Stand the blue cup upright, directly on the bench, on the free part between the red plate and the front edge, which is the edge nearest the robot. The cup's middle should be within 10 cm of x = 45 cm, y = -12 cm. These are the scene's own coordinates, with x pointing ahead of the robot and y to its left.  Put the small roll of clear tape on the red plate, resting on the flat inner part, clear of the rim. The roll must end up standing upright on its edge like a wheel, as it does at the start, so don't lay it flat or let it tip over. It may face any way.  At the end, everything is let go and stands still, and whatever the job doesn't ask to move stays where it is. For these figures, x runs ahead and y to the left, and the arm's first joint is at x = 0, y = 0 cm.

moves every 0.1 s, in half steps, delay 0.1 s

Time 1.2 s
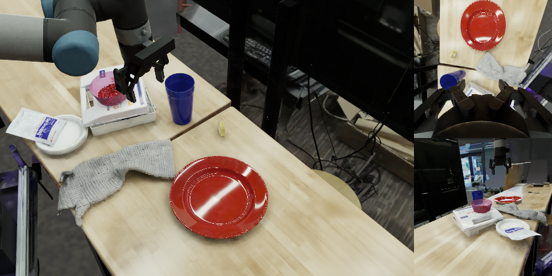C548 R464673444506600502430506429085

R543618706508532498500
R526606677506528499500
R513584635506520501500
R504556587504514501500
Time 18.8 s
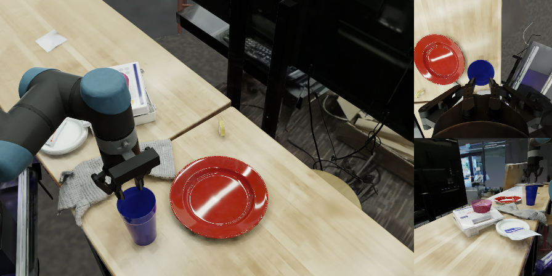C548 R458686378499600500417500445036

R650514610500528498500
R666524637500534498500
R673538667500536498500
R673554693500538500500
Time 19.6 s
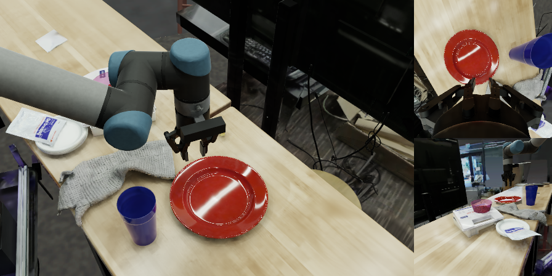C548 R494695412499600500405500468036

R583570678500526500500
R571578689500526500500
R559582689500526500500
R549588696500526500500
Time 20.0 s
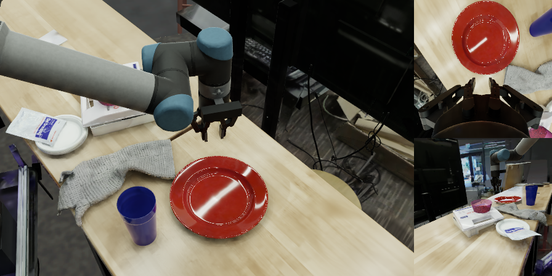C548 R504704435499600500402499480036

R539588690500524500500
R527578664500522500500
R515560626500516500500
R509540582500510500500
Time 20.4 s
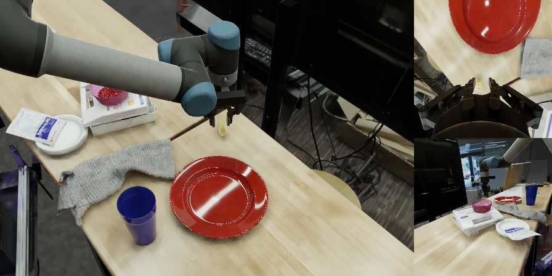C548 R509714457499600500401499489036

R506524550
R502512526
R501506514
R502502508
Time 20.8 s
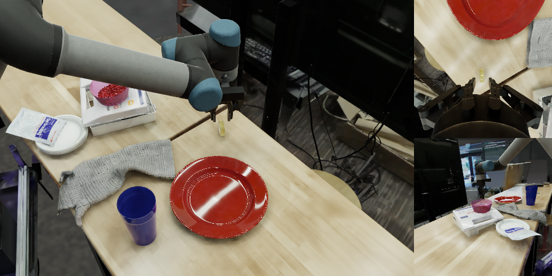C548 R509717462499600500400499492036

R501500506
hold
hold
hold
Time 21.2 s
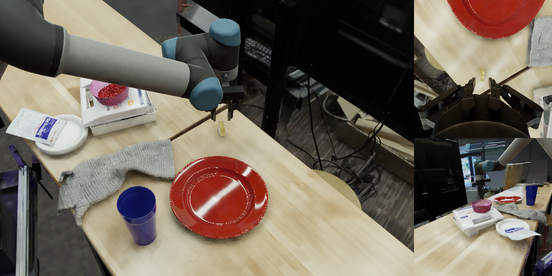C548 R510717463499600500400499492036

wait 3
R500510498
R500518498
R500524498
R497530497
R497530497500498500500
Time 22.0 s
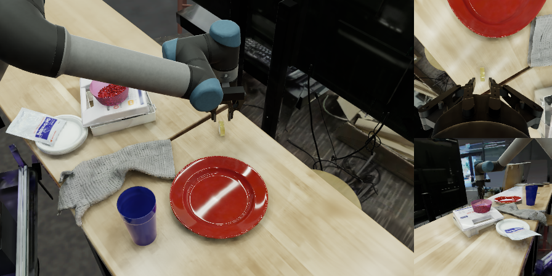C548 R510719463499600500400499492036

R497530497
R499528496
R499526496
R499524496
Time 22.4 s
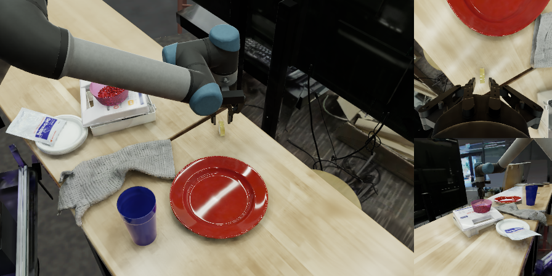C548 R510722463500600500400500491036

R499522496
R499520496
R499518496
R499516496
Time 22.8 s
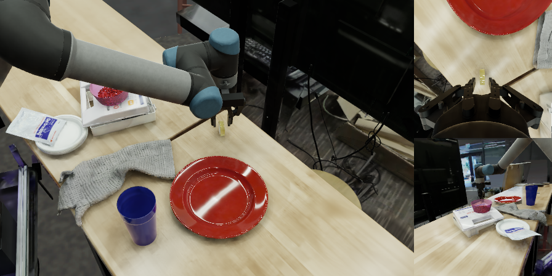C548 R510724463500600500400500491036

R499514496500498500500
R499514496
R499514496
R499514496
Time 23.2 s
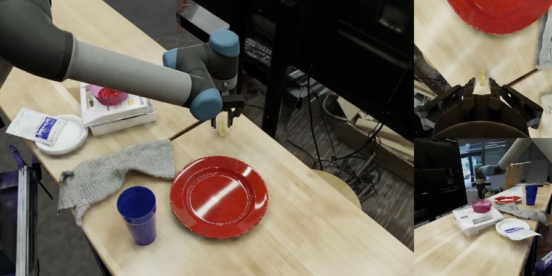C548 R510725463500600500400500490036

R499512496
R499512496
R499512494
R497512495
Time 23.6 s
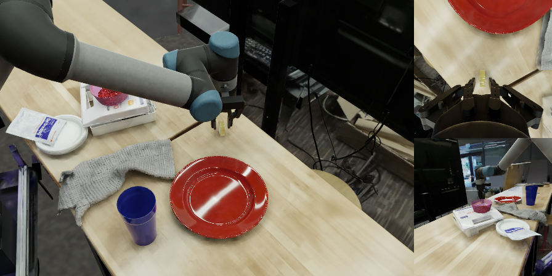C548 R510726463500600500400500490036

R497512495
R497512497
R499512496
R499510496
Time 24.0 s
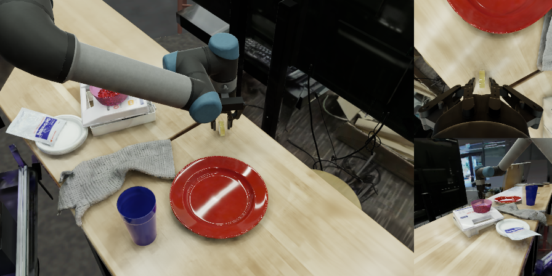C548 R509727463500600500400500490036

R499508496
R499508496
R499506496
R499504496
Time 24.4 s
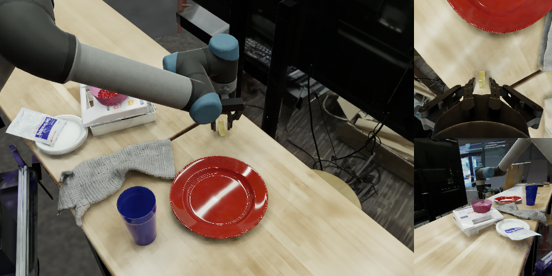C548 R509728463500600500400500490036

R500502498
hold
hold
hold
R500500500500498500464
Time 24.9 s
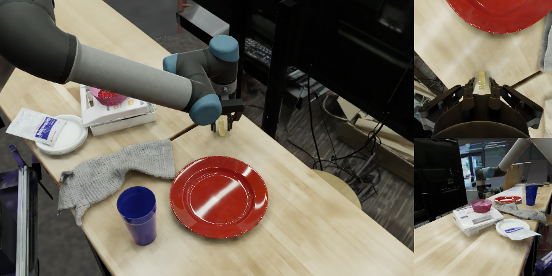C548 R509728462500600500400500490036

R500500500500498500464
R500500500500498500464
hold
R500500500500500500474
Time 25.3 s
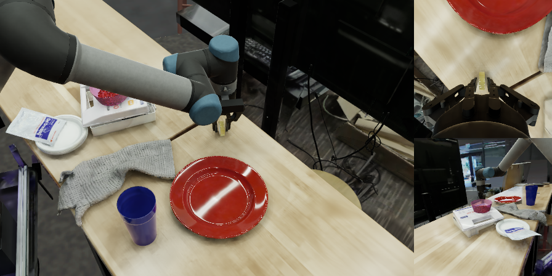C548 R509728462500600500401500489013

R500500500500500500487
R500500500500500500487
R500500500500500500487
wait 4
R500472500
R500446500
R499416478
R498390457
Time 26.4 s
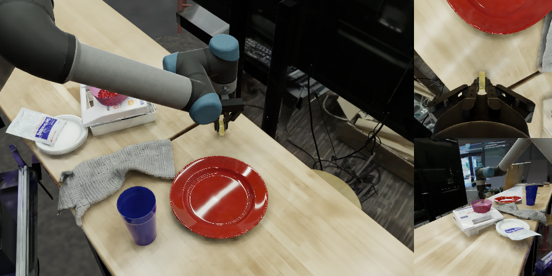C548 R509726462499600500401499489013

R500404459
R500426467
R501452479
R500470490
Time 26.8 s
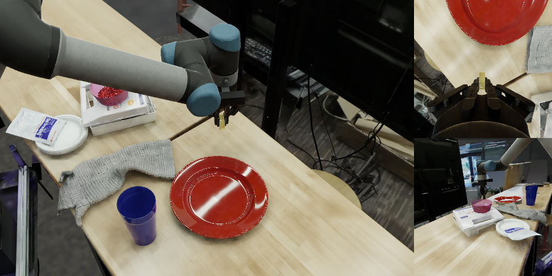C548 R509716457499600500401499489013

R501480496
R501486498
R500488500
R500492500
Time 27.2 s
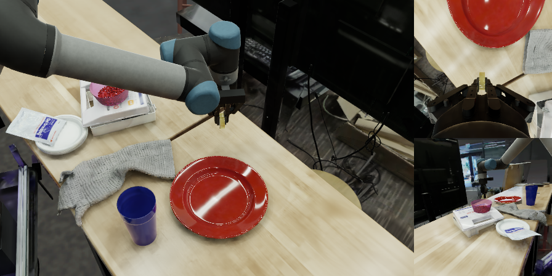C548 R509714457499600500401499489013

R500496500
hold
hold
hold
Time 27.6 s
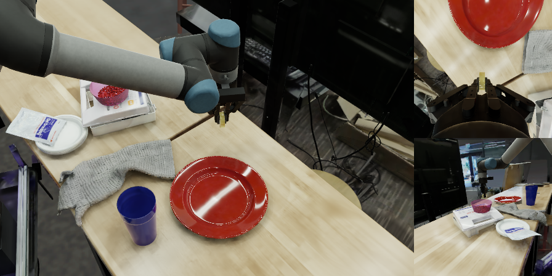C548 R509714457500600500401500489013

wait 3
R505506468
R509516383
R507526276
R506522293
R490526233
R487518298
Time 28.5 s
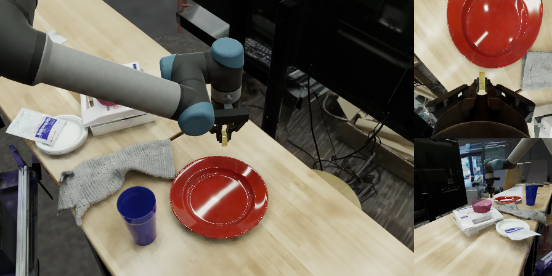C548 R510717434499600500401499489013

R470522277
R464518307
R470514355
R478508407
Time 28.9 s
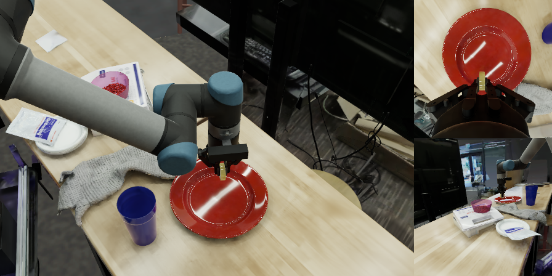C548 R507719409499600500401499489013

R488502449
R494500477
R499498488
R501498496
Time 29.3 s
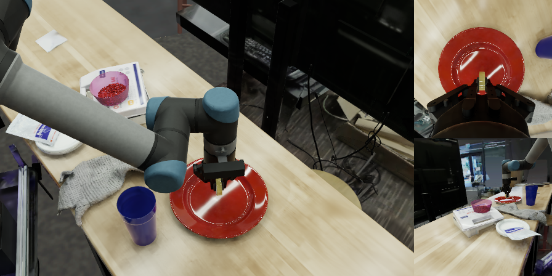C548 R505720402499600500401499489013

hold
hold
R501498504
R501498504
R501500504
R501500504
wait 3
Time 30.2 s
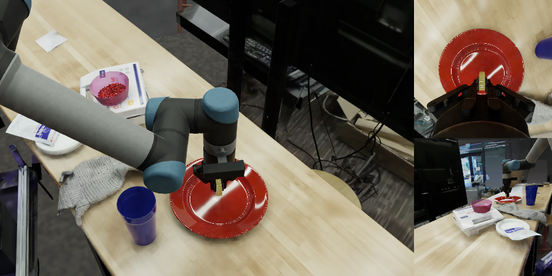C548 R505720402500600500401500489013

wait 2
R500506500
R500512500
R500516500
R500520500
R498522499
R498522499
R496522499
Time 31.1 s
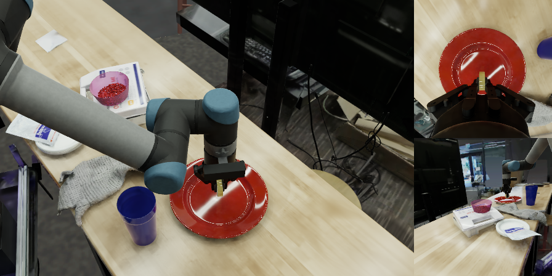C548 R506721402500600500401500489013

R496522499
R496522499
R496520499
R496520499
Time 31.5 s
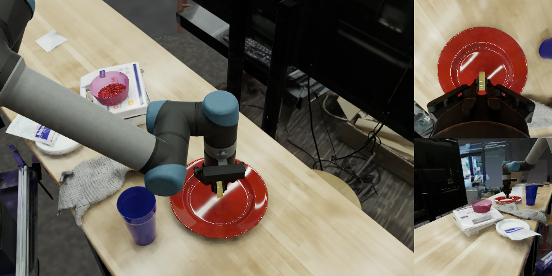C548 R506722402500600500401500489013

R496518499
R496518499
R496518499
R496518499
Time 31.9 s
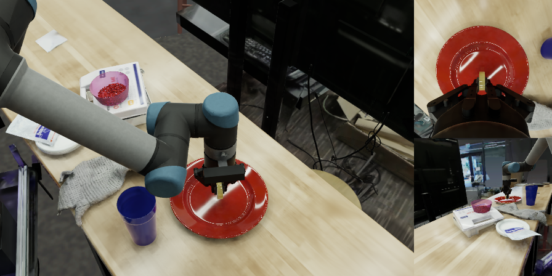C548 R506724402500600500401500489013

R496518499
R496518499
R496518499
R496518499
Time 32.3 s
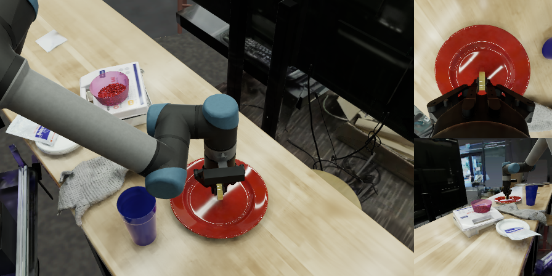C548 R506725402500600500401500489013

R496516499
R496514499
R496512499
R496512499
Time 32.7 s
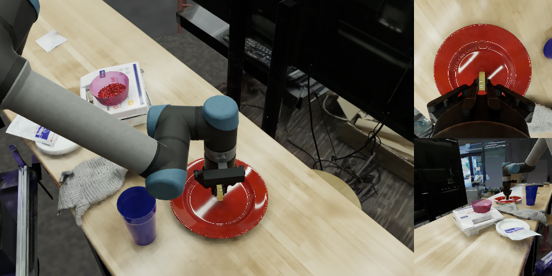C548 R506725402500600500401500489013

R496510499
R496508499
R498504500
hold
